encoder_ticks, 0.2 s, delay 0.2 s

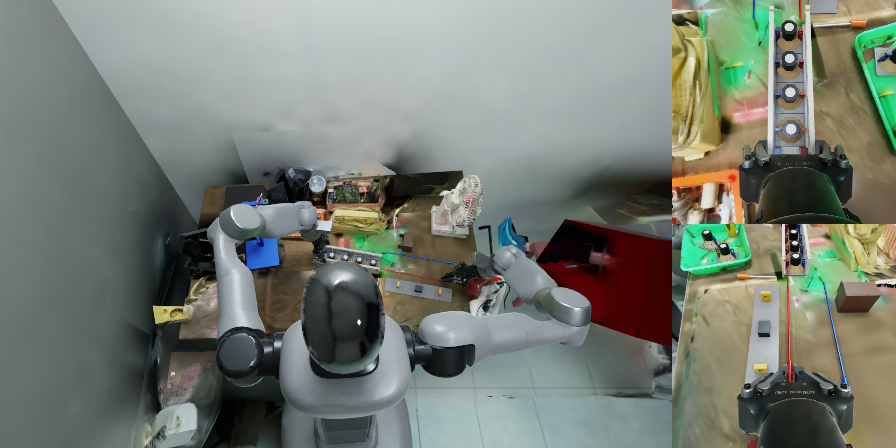R joints -28 17 -49 72 32 15 -50, 363 -406 34, 15 56 -81, 96 -27 0, 9. L joints 161 77 -71 -63 -55 9 39, 503 32 26, -7 -25 -97, -97 26 0, 65. Camera -193 9 1502, 49 -1 -87, -6 -100 -2
1728,2238,1490,2868,2408,2216,1482,9,3885,2925,1244,1330,1418,2153,2491,65

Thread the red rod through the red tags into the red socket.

1729,2239,1491,2877,2407,2209,1485,0,3885,2927,1243,1330,1417,2153,2492,24
